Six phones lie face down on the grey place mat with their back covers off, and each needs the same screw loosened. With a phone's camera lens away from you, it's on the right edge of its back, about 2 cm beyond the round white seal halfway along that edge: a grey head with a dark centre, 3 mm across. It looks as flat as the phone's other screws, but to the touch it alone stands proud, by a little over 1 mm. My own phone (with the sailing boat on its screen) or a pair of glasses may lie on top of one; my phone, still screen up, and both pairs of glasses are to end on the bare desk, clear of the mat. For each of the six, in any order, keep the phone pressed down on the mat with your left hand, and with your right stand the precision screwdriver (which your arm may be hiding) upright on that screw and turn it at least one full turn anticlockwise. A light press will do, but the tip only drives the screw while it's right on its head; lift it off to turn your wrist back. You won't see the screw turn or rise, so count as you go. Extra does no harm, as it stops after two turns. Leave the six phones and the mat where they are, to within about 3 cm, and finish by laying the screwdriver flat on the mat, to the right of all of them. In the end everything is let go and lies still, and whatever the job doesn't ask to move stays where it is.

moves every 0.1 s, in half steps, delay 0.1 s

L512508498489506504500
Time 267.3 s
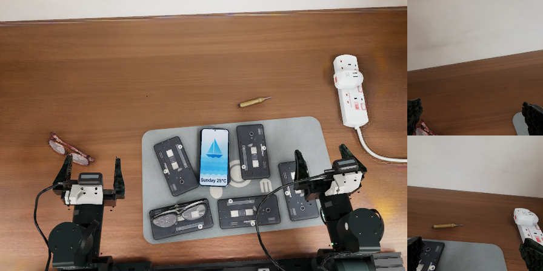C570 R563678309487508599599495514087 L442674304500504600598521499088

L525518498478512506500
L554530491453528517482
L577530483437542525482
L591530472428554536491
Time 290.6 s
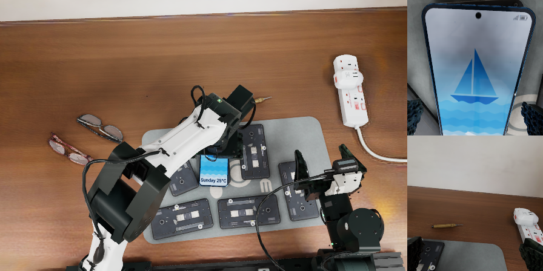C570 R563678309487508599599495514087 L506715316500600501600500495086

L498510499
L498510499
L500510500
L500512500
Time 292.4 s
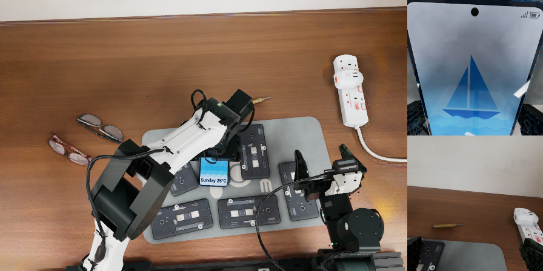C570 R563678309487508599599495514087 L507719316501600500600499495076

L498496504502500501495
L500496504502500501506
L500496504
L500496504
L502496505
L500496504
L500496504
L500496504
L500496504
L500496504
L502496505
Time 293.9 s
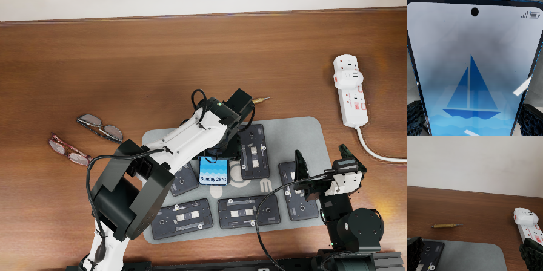C570 R563678309487508599599495514087 L506719317500600501600500495076

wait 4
L503490499
L501482498
L501460503501502498500
L502442505
L493434527504518495500
L486432548505530493500
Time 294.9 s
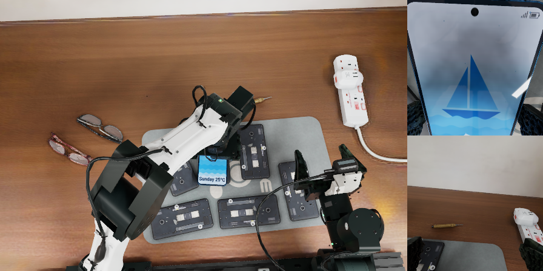C570 R563678309487508599599495514087 L506714316498600499600502493076

L465444574505554493500
L445462596505570493500
L428488600502584496500
L418508593497592501500
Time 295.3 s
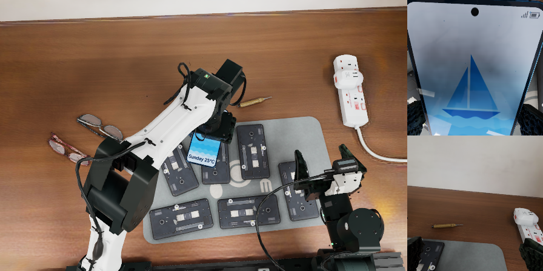C570 R563678309487508599599495514087 L499705331502600503594499467076

L413516584497598503500
L411512585497600501500
L404508580499602502500
L398508578500602500500
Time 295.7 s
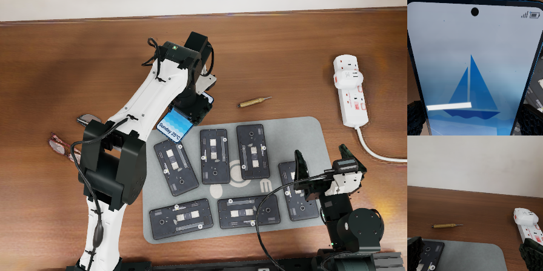C570 R563678309487508599599495514087 L484706345501600501571500430076

L398516565497598501500
L401524557497592501500
L427542538497574501500
L450554524497556501500
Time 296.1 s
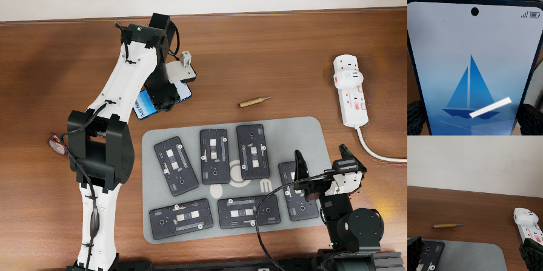C570 R563678309487508599599495514087 L468708355501600500536499407076

L474552509497536501500
L489550500496522500500
L491540490493510501500
L491532490493504501500
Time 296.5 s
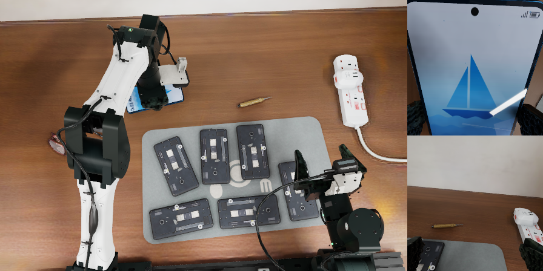C570 R563678309487508599599495514087 L466712357501600501522501402076

L491528490493502501500
L492526492
L492526492
L492524492
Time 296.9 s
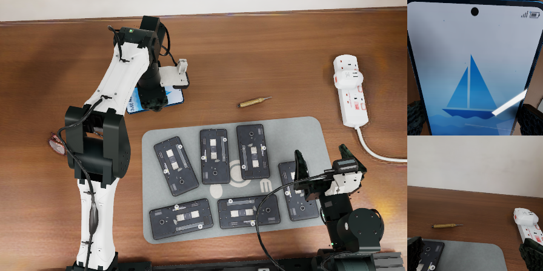C570 R563678309487508599599495514087 L466713357501600500521500402076

L492518492
L493512495
L494506498
L497502501
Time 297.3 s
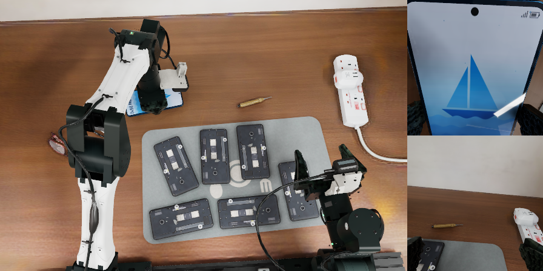C570 R563678309487508599599495514087 L465716356500600498521498402076

hold
hold
hold
L502496501
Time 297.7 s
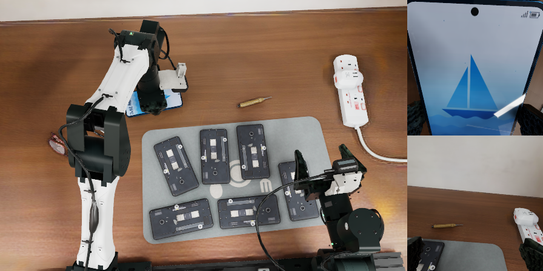C570 R563678309487508599599495514087 L465716357500600498521498402076

L502496501
L501496503
L499496502
L501496503
L501496503
hold
hold
L501496503
L501496503
L501496503
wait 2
L500500500
L500504500
L500512500
L500518500
L499526497
L499532493
L497534486
L498534484
